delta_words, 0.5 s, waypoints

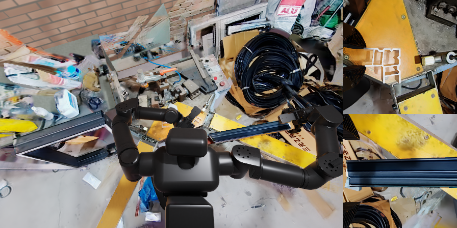R 714 1068 285, 8 100 2, -17 0 99, 101. L 117 1175 315, 24 93 28, 75 0 -66, 29. Camera 1241, -1 95 31, 100 1 0

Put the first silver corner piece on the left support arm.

R right 0 tipaway 0 close 1 L left 1 away 1 tipaway 0 close 29
